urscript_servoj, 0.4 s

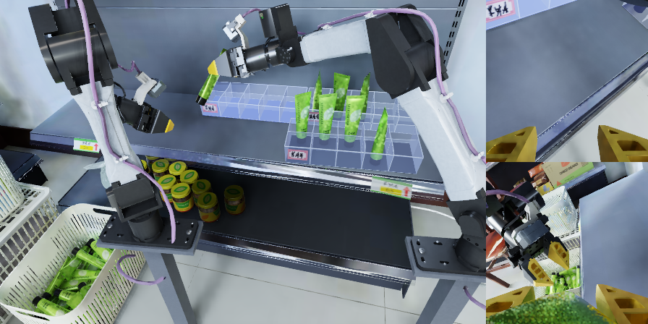R joints 45 134 111 4 -47 13, 358 221 656, -6 97 -23, 89 -5 -45, 38. L joints 35 93 51 -48 51 73, 284 353 541, 45 -64 -62, -68 -70 22, 38. Camera -416 1 1016, 75 17 -64, 16 -98 -8
servoj([0.7855, 2.3460, 1.9403, 0.0638, -0.8180, 0.2319]) # right
rq_move(151) # right
servoj([0.6109, 1.6179, 0.8975, -0.8431, 0.8970, 1.2738]) # left
rq_move(150) # left

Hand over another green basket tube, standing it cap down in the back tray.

servoj([0.7037, 2.1708, 1.8288, -0.0316, -0.7254, 0.1827]) # right
rq_move(255) # right
servoj([0.7372, 1.6720, 0.9257, -0.6705, 0.7486, 1.2013]) # left
rq_move(151) # left
